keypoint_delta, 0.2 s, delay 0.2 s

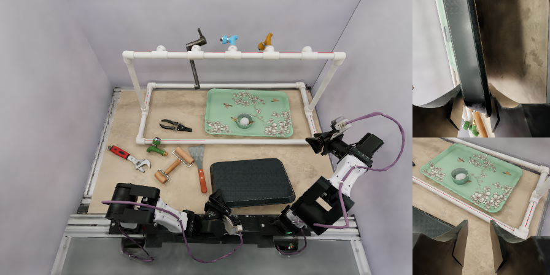R 411 784 463, -48 25 84, 87 0 49, 34. L 39 934 272, 58 40 71, -13 90 -41, 34. Camera 998, -2 86 51, 100 2 0

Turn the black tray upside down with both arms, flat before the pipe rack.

R500500500504500502496500498 L494507500493505500496514497
